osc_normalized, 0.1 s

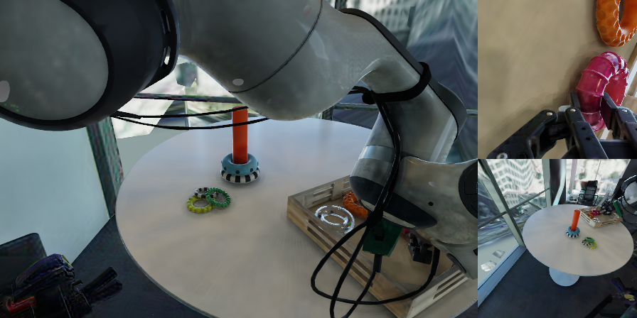R 780 -269 34, 61 36 -71, 61 36 71, 27. Camera 203 -438 458, 55 69 -48, 78 -63 0

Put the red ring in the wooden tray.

[0.000, 0.000, 0.000, 0.000, 0.000, 0.000, 1.00]
